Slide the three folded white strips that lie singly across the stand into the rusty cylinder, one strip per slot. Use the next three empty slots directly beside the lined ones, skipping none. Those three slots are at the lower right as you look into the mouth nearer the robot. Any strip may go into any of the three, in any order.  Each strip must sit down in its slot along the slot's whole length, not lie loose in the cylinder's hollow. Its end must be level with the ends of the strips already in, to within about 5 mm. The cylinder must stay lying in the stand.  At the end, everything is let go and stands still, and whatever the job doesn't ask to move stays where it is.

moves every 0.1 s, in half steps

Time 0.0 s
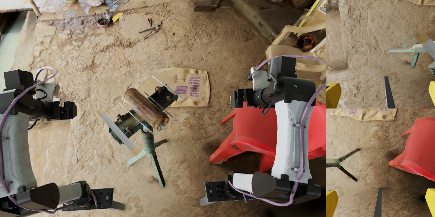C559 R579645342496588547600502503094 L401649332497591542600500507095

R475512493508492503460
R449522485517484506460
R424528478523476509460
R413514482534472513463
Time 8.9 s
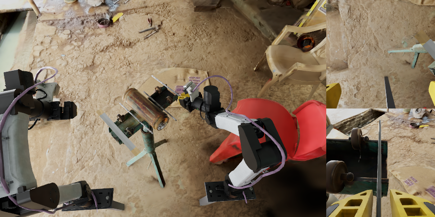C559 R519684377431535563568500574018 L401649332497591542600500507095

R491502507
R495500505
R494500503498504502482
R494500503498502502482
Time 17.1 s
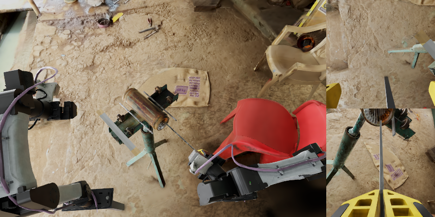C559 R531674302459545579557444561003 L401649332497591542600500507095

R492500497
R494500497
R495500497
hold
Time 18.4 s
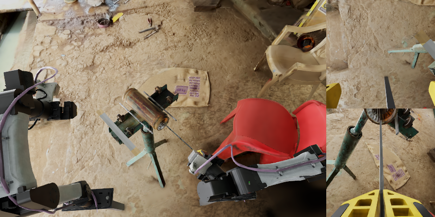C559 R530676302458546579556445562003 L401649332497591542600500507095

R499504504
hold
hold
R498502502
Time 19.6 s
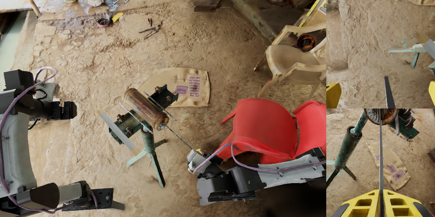C559 R530677303458546578556445562003 L401649332497591542600500507095

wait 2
R500498502
R501498504
R501498504
R498498502
R496500501
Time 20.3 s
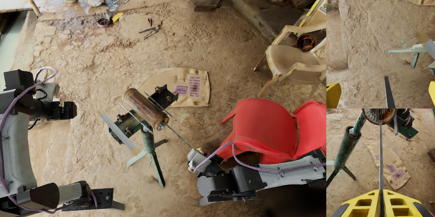C559 R530676304458546579557446562003 L401649332497591542600500507095

hold
hold
hold
hold
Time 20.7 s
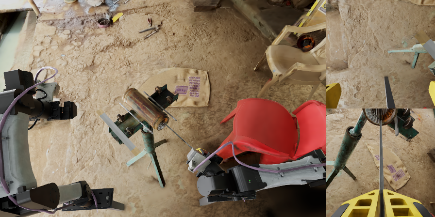C559 R530676304458546578556446562003 L401649332497591542600500507095

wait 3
R500500502
R498500502
R498500502
R498500502
hold
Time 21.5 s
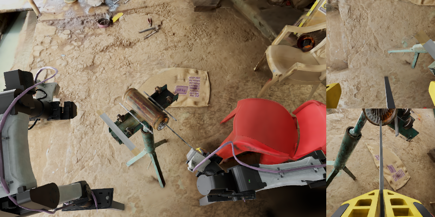C559 R529677304458546578556445562003 L401649332497591542600500507095

hold
hold
hold
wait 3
R498500502
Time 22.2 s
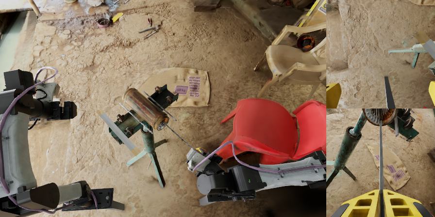C559 R529677304458546578556445562003 L401649332497591542600500507095

hold
hold
R498498500
hold
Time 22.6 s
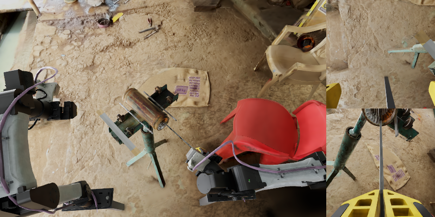C559 R529677305458546578556445562003 L401649332497591542600500507095

hold
hold
hold
R500500502
hold
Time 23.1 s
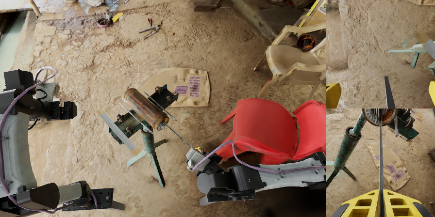C559 R529676305458546578556445562003 L401649332497591542600500507095

R498500502
R498500502
R498502502
R498502502
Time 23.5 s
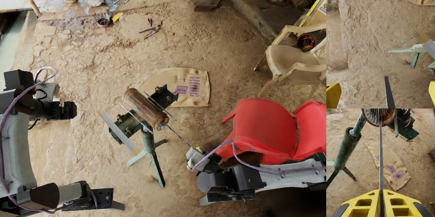C559 R529676305458546578556446562003 L401649332497591542600500507095

hold
hold
hold
hold
R500502502
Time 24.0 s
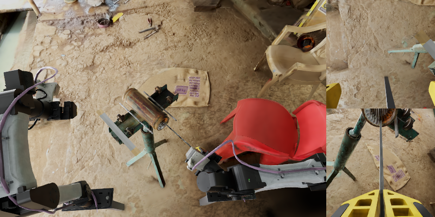C559 R529677305458546578556445562003 L401649332497591542600500507095

hold
hold
R500500502
R500502502
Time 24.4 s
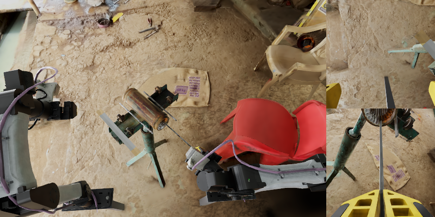C559 R529677306458546578556445562003 L401649332497591542600500507095

R498502502
hold
hold
hold
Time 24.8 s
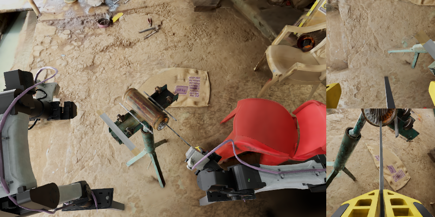C559 R529677306458546578556446562003 L401649332497591542600500507095

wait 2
R500502502
hold
R500502502
R500502502
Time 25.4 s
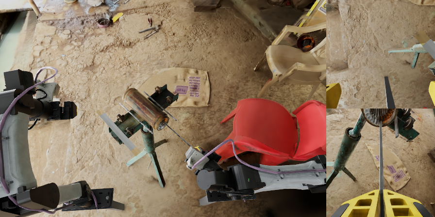C559 R528677306458545578557446562003 L401649332497591542600500507095

hold
hold
hold
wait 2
R500502502
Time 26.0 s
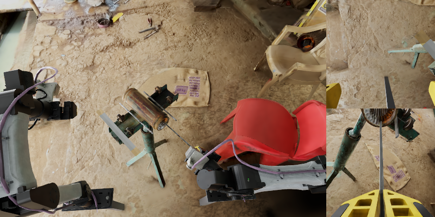C559 R528677306458545578557446562003 L401649332497591542600500507095

hold
R498502502
R498504502
R498502502
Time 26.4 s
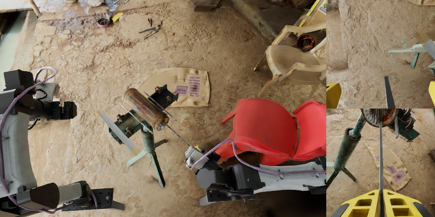C559 R528677306458545578557446562003 L401649332497591542600500507095

R500500500
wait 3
R503500495
R507500493
R511500490
